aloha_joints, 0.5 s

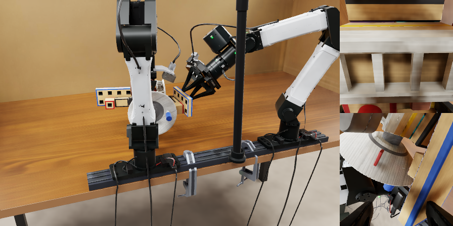R joints 60 66 46 -23 -19 50, 114 69 191, 5 76 -64, 33 -62 -71, 50. L joints -17 81 70 -80 -1 86, 215 184 163, -2 1 -100, -97 26 2, 63. Camera -722 420 517, 87 -30 -40, -33 -95 -1
[-0.293, 1.421, 1.227, -1.396, -0.017, 1.505, 0.66, 1.044, 1.149, 0.812, -0.406, -0.331, 0.874, 0.52]

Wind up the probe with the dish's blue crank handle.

[-0.293, 1.421, 1.228, -1.396, -0.017, 1.505, 0.24, 1.166, 1.207, 0.830, -0.348, -0.081, 1.106, 0.52]
